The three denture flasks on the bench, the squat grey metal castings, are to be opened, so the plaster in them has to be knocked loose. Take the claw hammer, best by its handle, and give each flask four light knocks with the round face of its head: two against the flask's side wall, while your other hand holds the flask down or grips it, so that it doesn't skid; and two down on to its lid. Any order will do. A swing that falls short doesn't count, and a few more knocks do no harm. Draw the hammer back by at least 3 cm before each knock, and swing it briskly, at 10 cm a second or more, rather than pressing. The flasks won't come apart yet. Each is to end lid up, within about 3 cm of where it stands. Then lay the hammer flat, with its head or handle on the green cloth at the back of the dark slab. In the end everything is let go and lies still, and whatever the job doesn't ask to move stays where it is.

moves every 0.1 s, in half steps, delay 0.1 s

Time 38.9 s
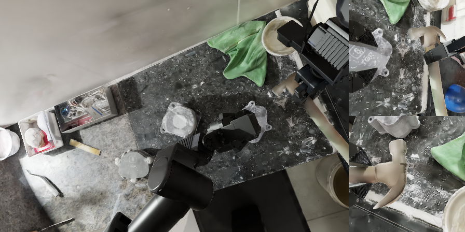C577 R548698269503594467582517555028e588593253 L515698255556579524538501408037e434638171

L486522491494498504500e490498505
L484522491496500505500
L484522491496498505500
L484522491496498505500
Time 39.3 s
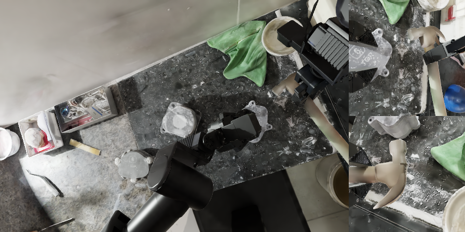C577 R548698269503594467582517555028e588593253 L515698255556579524538501408037e434638172

L484522491494498504500
L484522491494498504500
R502520501 L484522491496498505500
R504540499 L484522491496498505500
R506552496 L484522491496498505500
R504552493 L484522491496498505500
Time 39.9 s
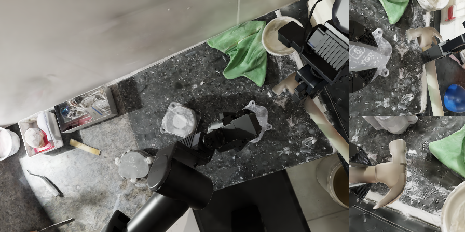C577 R549702270503594467582517555028e587595253 L515698255556579524538501408037e434638172

R488532484498486499490e480502510 L484522491496498505500
R472512470497474501490e476494515 L484522491494498504500
R459502470499466502490 L484522491494498504500
R459502472499464502490 L484522491496498505500
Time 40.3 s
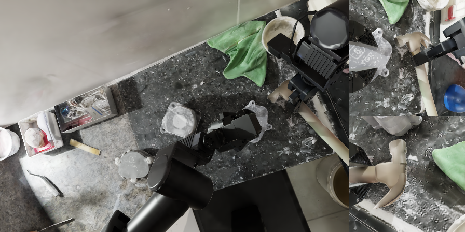C577 R545708266506594466575518563028e583596255 L515698255556579524538501408037e434638172

R487500489498490499490 L484520491496498505500
R519500514501518498490 L484520491496498505500
R538502527503530499490e526482498 L484522491497498503500
R545502531503532497490e526480498 L484522491497498503500
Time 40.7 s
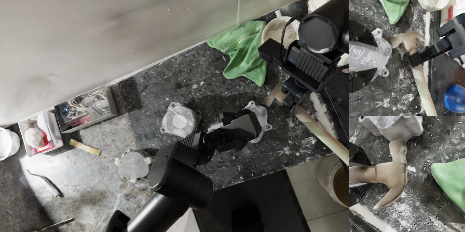C577 R544708266506594466574518564028e581596256 L515698255556579524538501407037e434638172

R515500507501504498490 L484522491494498504500
R485502487500480500490 L484522491494496504500
R455502464497468503490 L484522491496496505500
R455502464497464501490 L484522491496498505500
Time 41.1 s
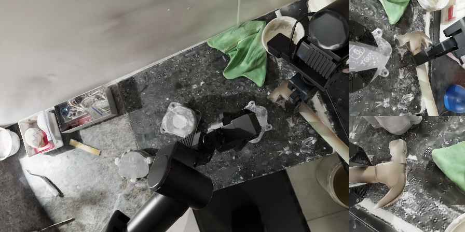C577 R545708266506594466575518564028e583594256 L515698255556579524538501408037e434638172

R490500491500492500490 L484522491494498504500
R522500517502522501490 L484522491494498504500
R534470526513514498490e549464492 L486522491496498505500
R533442529525492495490e562448488 L486520491
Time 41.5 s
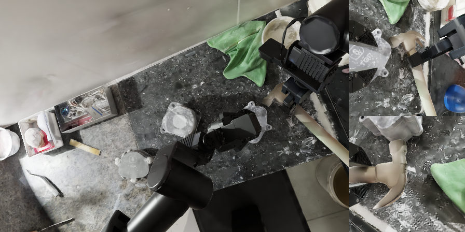C577 R544706266507594468573517566028e583593256 L515698255556579524538501408037e434638172

R512434521530480499490 L484520491497498503500
R509446518535480501490 L484522491497498503500
R506460506534480500490 L484522491494498504500
R506470502534480498490 L484522491494498504500
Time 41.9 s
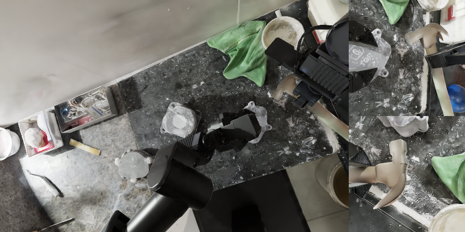C577 R549695270511599491565500576028e595585252 L515698255556579524538501408037e434638172

R504480501534480498490 L486522491496498505500
R504486495532480500490 L486520491496498505500
R505488491532478498490 L484520491496498505500
R505488491532480498490 L484522491497498503500
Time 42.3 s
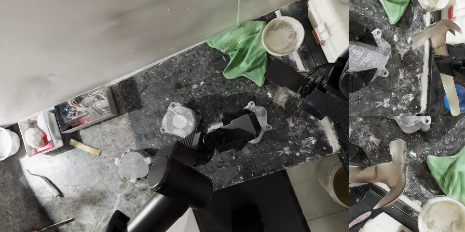C577 R550691272512598518553478582028e604582246 L515698255556579524538501408037e434638172

R504490489532480500490 L486522491497498503500
R503490490532480498490 L484522491494498504500
R504490487532480498490 L484522491494496504500
R502490488532480500490 L484522491496496505500
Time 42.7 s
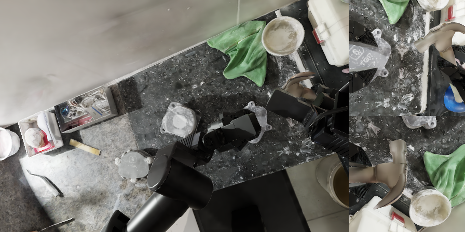C577 R551688272509590544541457580028e609582240 L515698255556579524538501407037e434638172

R507490485532480498490 L486520491496498505500
R504490487532480498490 L487520489496498505500
R505492485530482499490 L484522491494498504500
R504492487532482500490 L484522491495498503500
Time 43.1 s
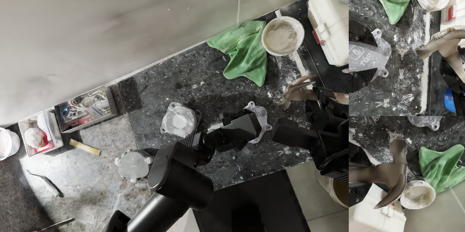C577 R551685272502576566529437572028e613583235 L515698255556579524538502408037e434638172

R506490487532480498490 L486522491495498503500
R505492483530480497490 L486522491496498505500
R507490485530482497490 L485520489496498505500
R506492487532482498490 L485520489496498505500
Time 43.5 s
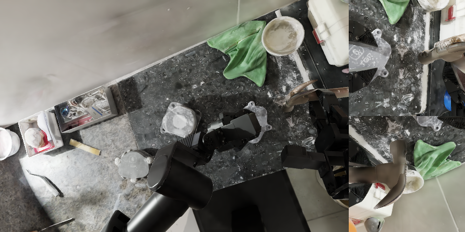C577 R552682272492557582518420557028e615585231 L515698255556579524538501408037e434638172

R504490489532480498490e505520477 L485522489496498505500
R504492489532480498490e505520477 L487522489495498503500
R506498487517490499490 L486522491495498503500
R504504489 L484522491496498505500
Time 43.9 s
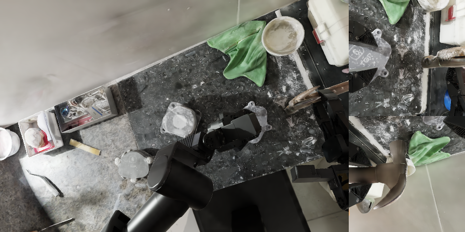C577 R553679272482538591510409540028e615588228 L515698255556579524538501408037e434638172

R495498496 L485522489496498505500
R494496498 L485520489496498505500
R494496498 L485522489494498504500
R494496498 L485522489494498504500
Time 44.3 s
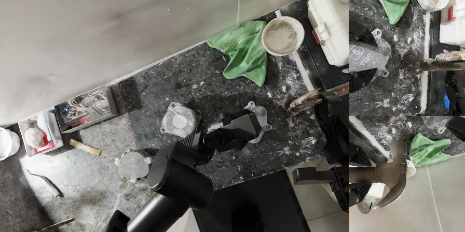C577 R554680271482538591509409540028e616588227 L515698255556579524538502408037e434638172

R496496499 L484522491495498503500
R496496499 L486522491497498503500
L484522491496498505500
L485522489496498505500
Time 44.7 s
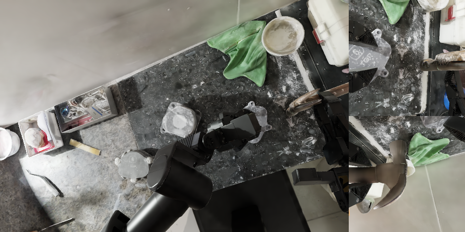C577 R553680271481537591510409539028e616588227 L515698255556579524538501408037e434638172

L485520489496498505500
L485522489494498504500
L485522489494498504500
L484522491494498504500
L486492491494498504500
L487464489496498505500
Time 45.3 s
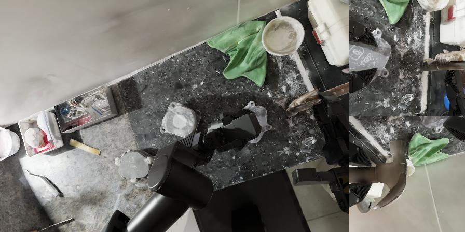C577 R553679271481537591510409539028e616588227 L514698255555580524539501408037e433638172

L469434492
L449416494
L418426495505490497500
L407436495509484492500
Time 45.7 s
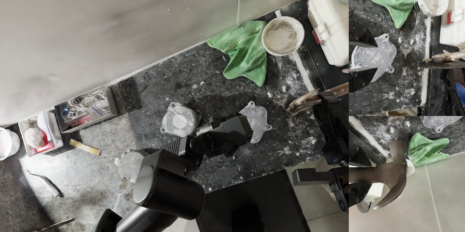C577 R553679271481537591510409539028e616588227 L507685253554581524540500408036e427636171

L404446484507482492500
L403448482507480492500
L406446480507480492500
L404448480507480492500
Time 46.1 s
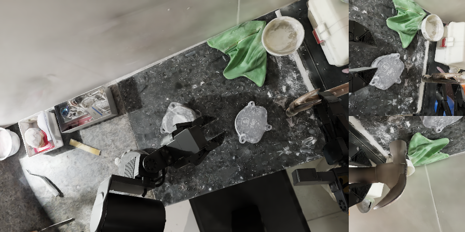C577 R553679271481537591510409539028e616588227 L488672251555575536551503414036e417634158

L406446480507480492500
L406448480506480494500
L406448480507480492500
L406448480507480492500
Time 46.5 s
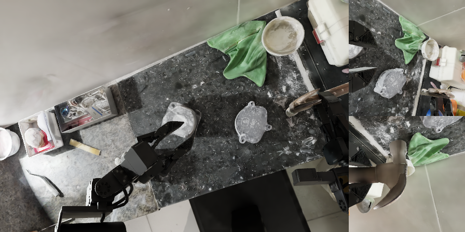C577 R553679271481537591510409539028e616588227 L469660249554570548563505422036e413631143

L404450480504480493500
L405446482507480492500
L404444484509480492500
L403446482507480492500
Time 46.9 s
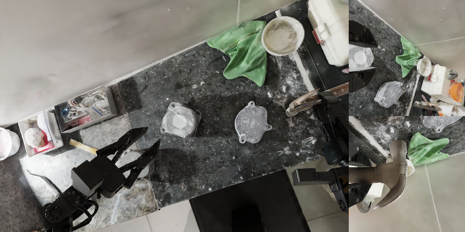C577 R553679271481537591510409539028e616588227 L450648246551563558573505432036e415628130

L402446483507478492500
L401444487507478492500
L404442486509480492500
L401440487508478494500
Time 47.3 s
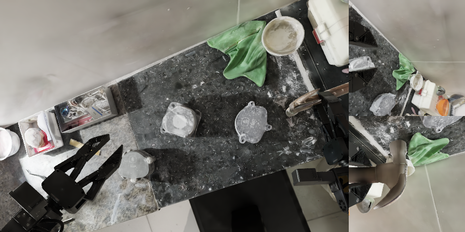C577 R553679271481537591510409539028e616588227 L432637242546557568581503442036e421628125

L401442489509478492500
L402438490511480493500
L401440489509478492500
L401438489509478492500
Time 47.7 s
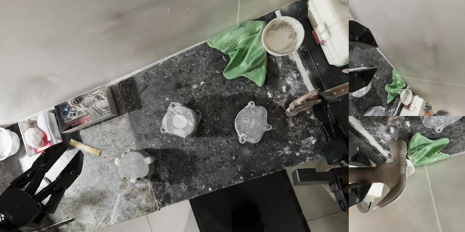C577 R553679271481537591510409539028e616588227 L413625240539551577589501454036e422630128

L439460495508488496500
L477484499
hold
hold
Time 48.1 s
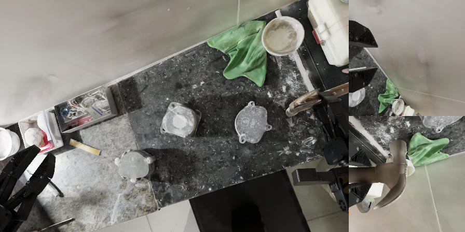C577 R553679271481537591510409539028e615589227 L403619239535547581592500461036e420631131

hold
R480502496
R461502492
R444502491
R446500491
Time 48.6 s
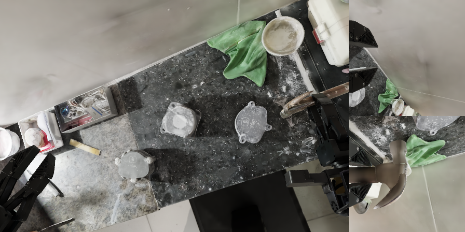C577 R548680270481537591510408539028e613592229 L403619239535547581592500461036e420631131

R446500491e480542496
R446500491e481544488
R454504487
R461504490
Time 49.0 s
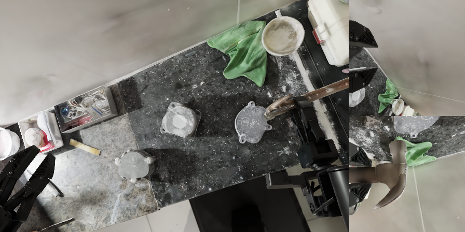C577 R538680268481537591510408539028e608600229 L403619239535547581592500461036e420631131

R468502494
R484500499e498520480
R485502500e502518475
R489504494
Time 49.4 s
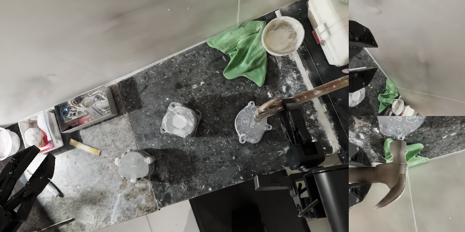C577 R532680267481536591510408539028e605606228 L403619239535547581592500461036e420631131

R485504493
R486502498
R486502498e497518478
R485500500e498520472
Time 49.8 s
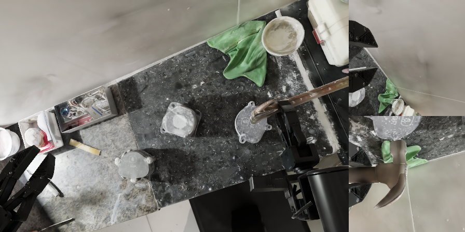C577 R529680266481536591510408539028e604609225 L403619239535547581592500461036e420631131

R492504493
R495502496
hold
hold
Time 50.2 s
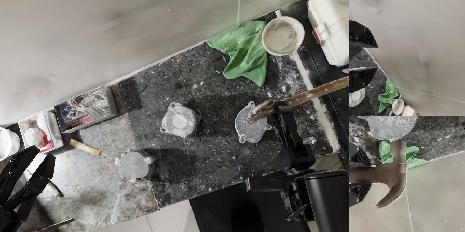C577 R528680266481537591510408539028e604612222 L403619239535547581592500461036e420631131

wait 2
R497520497504498489490
R496540492510496476490
R494550487512496470490
R494554486512496468490e453556462
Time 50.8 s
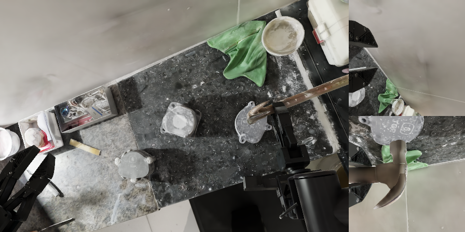C577 R527685265484534592499406535028e600616221 L403619239535547581592500461036e420631131

R497514495502498494490e496516472
R507478498488504519490
R513456506487504527490
R506450513491506529490
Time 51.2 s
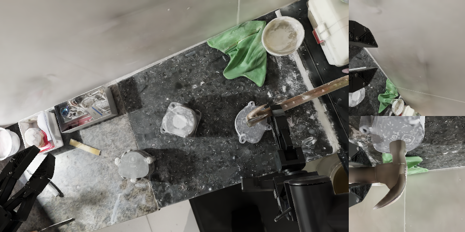C577 R527686264483535592499407536028e599618218 L403619239535547581592500461036e420631131

R505490504499502504490
R499526496508498482490
R494550486511494472490e458550474
R492552487512494470490e453550470
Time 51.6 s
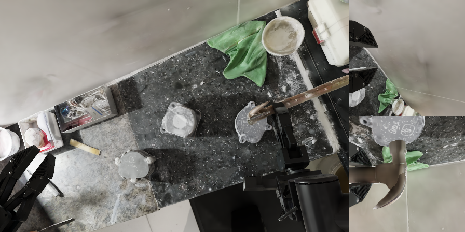C577 R527685265484534593499406534028e601617218 L403619239535547581592500461036e420631131

R501518490498500493490
R504474499489504522490
R507442504490504526490
R501426504493502521490
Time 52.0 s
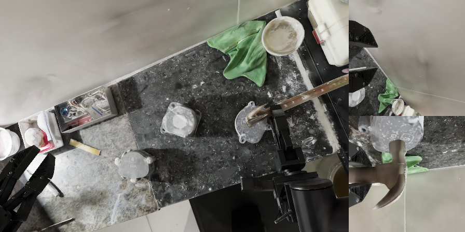C577 R527685264483535592499406535028e600619215 L403619239535547581592500461036e420631131

R477440499493498515490
R458460499494494511490
R448476500498490508490
R446484499501488504490
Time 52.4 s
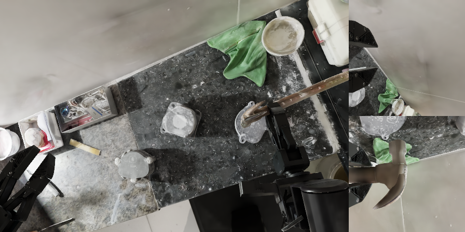C577 R521675264478537590508408540028e603615218 L403619239535547581592500461036e420631131

R444490499502488501490
R441492500502490501490
R441494502502490501490
R442494503502488501490
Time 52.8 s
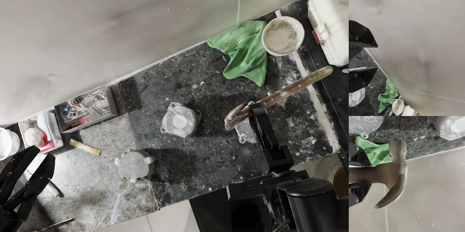C577 R510673264471537588505408540028e597618222 L403619239535547581592500461036e420631131

R444494505502488501490
R446496506502488501490
R444498510502488501490
R444498511502488501490
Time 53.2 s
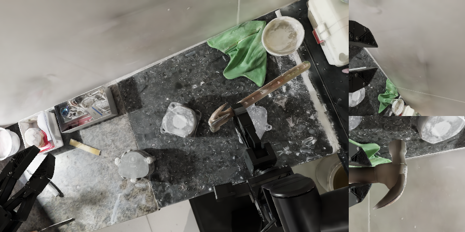C577 R499673264463537586502408540028e590620227 L403619239535547581592500461036e420631131

R443498513502488501490
R443500513502486501490
R445500516504486501490
R446500518504488501490
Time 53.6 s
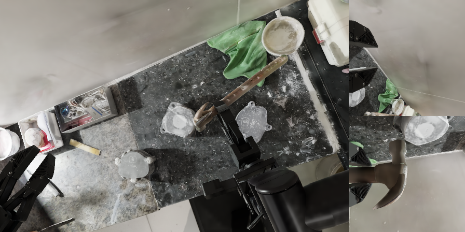C577 R488674266456537582498408540028e584620233 L403619239535547581592500461036e420631131

R445502520502488501490
R445502520502486501490
R450500520504488501490
R457500516504490499490
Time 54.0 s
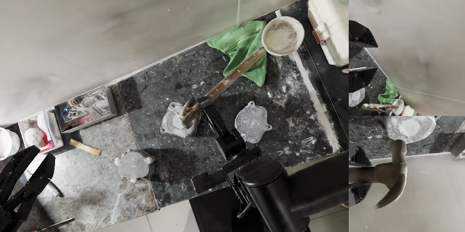C577 R478675269449536578495408539028e578618240 L403619239535547581592500461036e420631131

R465502512502492501490
R480500510
R484498510502496501490
R481500507
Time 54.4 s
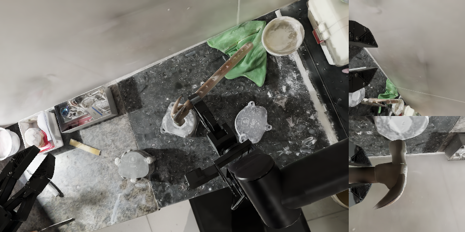C577 R472676271445536576493408538028e574617243 L403619239535547581592500461036e420631131

R481498507502496501490
R483500507502494501490
R485500508
R483498507502496501490
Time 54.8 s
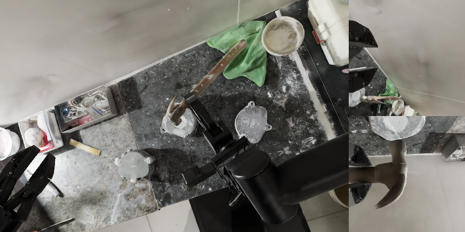C577 R469676272443535574492408538028e572616245 L403619239535547581592500461036e420631131

R484498505
R492498506
R495498503
hold
